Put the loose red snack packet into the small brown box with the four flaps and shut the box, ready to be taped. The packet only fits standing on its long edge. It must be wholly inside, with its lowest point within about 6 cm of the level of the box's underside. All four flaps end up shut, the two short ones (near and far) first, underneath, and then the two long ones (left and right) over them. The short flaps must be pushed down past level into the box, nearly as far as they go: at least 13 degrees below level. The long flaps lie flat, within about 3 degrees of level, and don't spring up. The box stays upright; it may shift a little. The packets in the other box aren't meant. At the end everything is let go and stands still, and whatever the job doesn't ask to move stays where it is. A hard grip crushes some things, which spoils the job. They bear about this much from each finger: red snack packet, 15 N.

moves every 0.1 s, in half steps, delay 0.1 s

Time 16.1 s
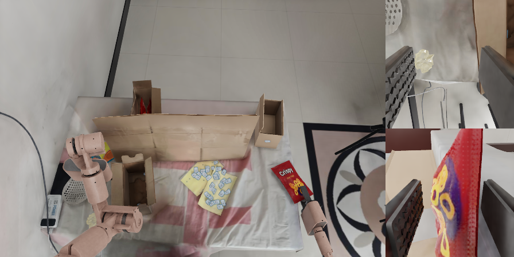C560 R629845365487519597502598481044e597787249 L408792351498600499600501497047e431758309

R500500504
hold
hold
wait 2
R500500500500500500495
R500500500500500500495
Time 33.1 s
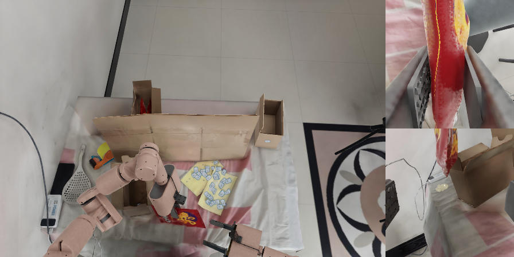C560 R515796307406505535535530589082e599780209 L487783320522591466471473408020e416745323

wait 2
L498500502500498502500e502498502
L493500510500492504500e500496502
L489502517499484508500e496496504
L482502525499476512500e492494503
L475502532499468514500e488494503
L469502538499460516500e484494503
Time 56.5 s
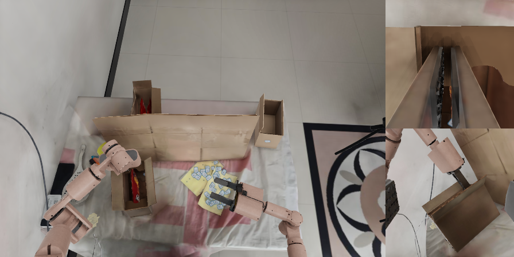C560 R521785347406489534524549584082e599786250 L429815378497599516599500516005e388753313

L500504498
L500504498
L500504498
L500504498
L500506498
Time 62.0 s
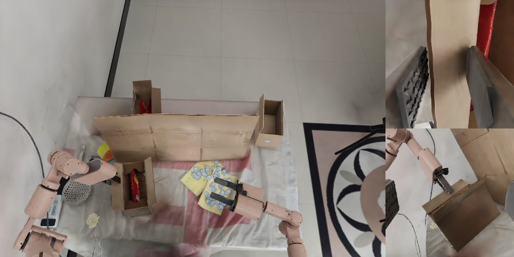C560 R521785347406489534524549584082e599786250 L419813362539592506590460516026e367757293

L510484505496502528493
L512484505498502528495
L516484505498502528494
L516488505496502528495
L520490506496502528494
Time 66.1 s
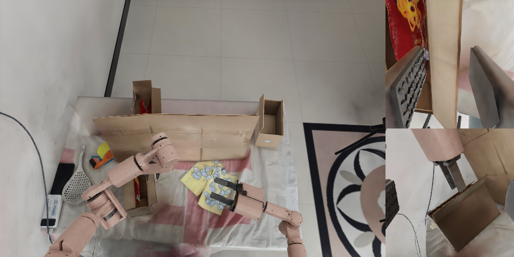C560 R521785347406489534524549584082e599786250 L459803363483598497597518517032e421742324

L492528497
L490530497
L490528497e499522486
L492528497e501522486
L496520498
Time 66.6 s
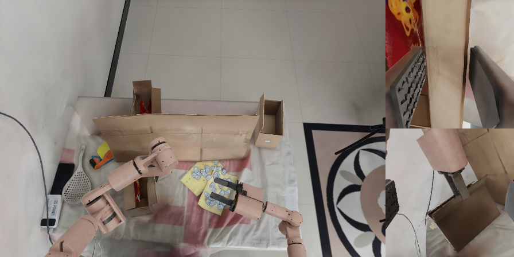C560 R521785347406489534524549584082e599786250 L457810363482598498597518516032e419746322

L496506500498500500492
L494498500500500500492
L492492499502500494492
L490490499503500486494
L486492499501500484493
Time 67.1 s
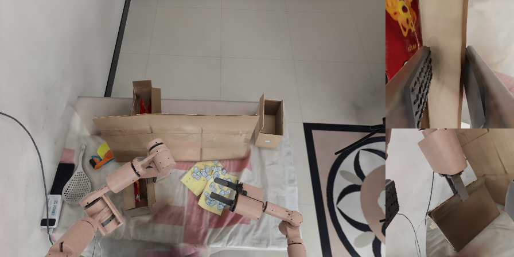C560 R521785347406489534524549584082e599786250 L456811363486599498598514516022e417748321

L486492497501500484494
L484494497503500486493
L482496497503500486495
L478486496501500492519
L474474496500500498520
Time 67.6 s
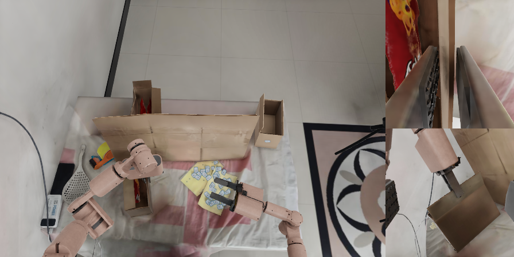C560 R521785347406489534524549584082e599786250 L452808362499600500599501516019e407752318

L474482496500500500506
L474496498
L474500498
L478500496e489510491
L482504497e491512489
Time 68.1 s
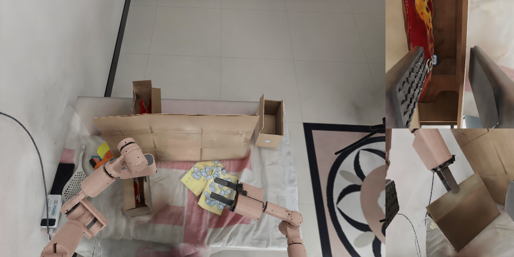C560 R521785347406489534524549584082e599786250 L446806361500600500599500516032e401752317

L484508497
L484508497
L486506497
L488506497
L490508499
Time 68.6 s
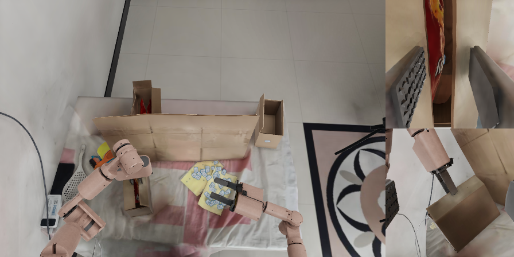C560 R521785347406489534524549584082e599786250 L442807360499600500599501516032e399754315

L492510499
L492508499
L494506500
L494506500
L496504500
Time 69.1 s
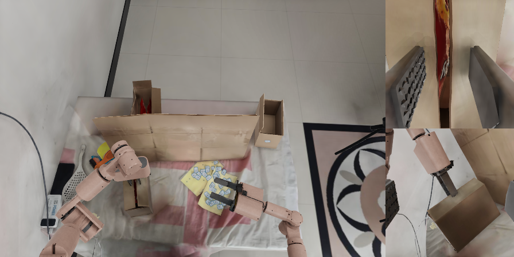C560 R521785347406489534524549584082e599786250 L441809360499600500599501516032e397755314

L498504498
L498506500
L498506500
L498504500
L498504500
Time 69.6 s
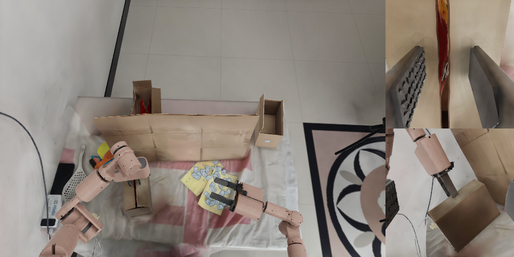C560 R521785347406489534524549584082e599786250 L440810360500600500599500516032e397755313

L498506500
L498506500
L498504500
L498504500
L498504500
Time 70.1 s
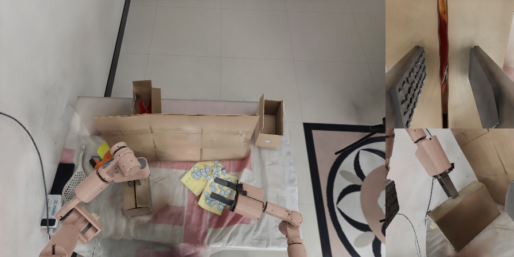C560 R521785347406489534524549584082e599786250 L440811360500600500599500516032e396756313

L498504500
L498506500
L498506500
hold
hold
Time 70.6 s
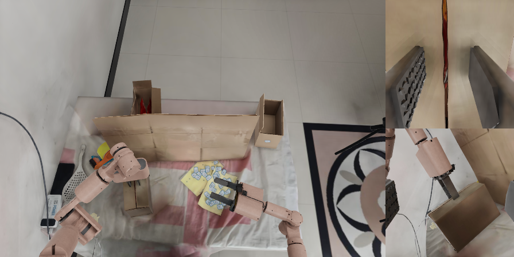C560 R521785347406489534524549584082e599786250 L439812360500600500599500516032e396756312

hold
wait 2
L500502500
L500504498
L500504498
L500504500
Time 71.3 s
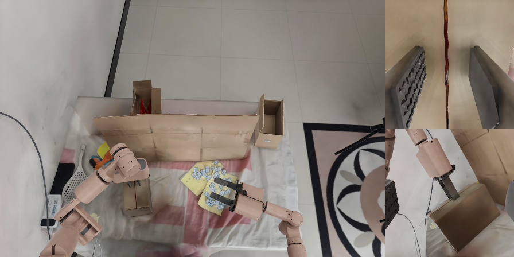C560 R521785347406489534524549584082e599786250 L439813360500600500599500516032e396756312

L500504500
L500504500
L500504500
L500504500
L500504500
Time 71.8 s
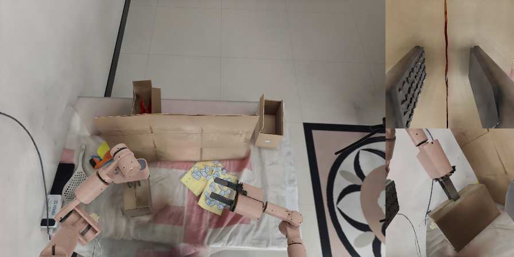C560 R521785347406489534524549584082e599786250 L439814360500600500599500516032e396757312

L500504500
L502504500
L500500500
L500500500
hold
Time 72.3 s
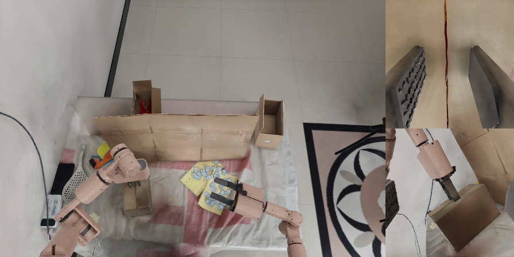C560 R521785347406489534524549584082e599786250 L439814360500600500599500516032e396756312

hold
L500482500
L500460500
L501436510500500500540
L502420522500500500540
L504414528502500500525
L504414528502500498511
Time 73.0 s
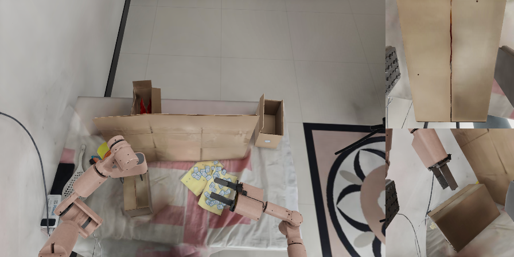C560 R521785347406489534524549584082e599786250 L438801362499600499599501516075e397751317

L503448516
L502484506
hold
hold
hold
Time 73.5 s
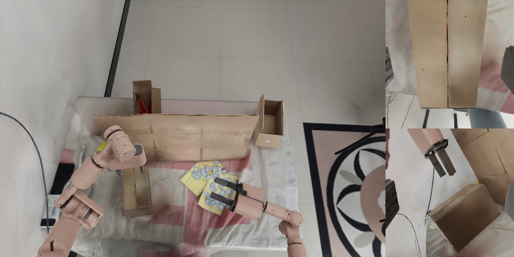C560 R521785347406489534524549584082e599786250 L438792365500600500599500516082e398745321

hold
hold
hold
hold
hold
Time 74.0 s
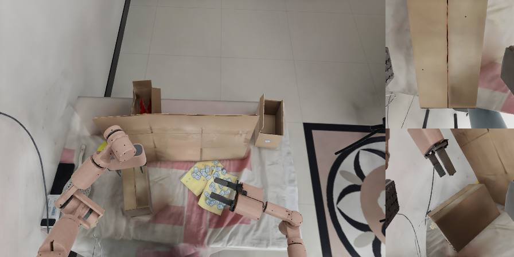C560 R521785347406489534524549584082e599786250 L439792365500600500599500516082e398745321

hold
hold
hold
hold
hold
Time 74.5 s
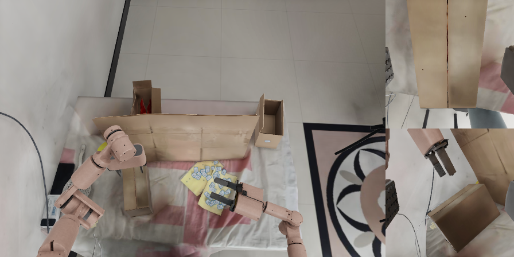C560 R521785347406489534524549584082e599786250 L439792365500600500599500516082e398745321

done
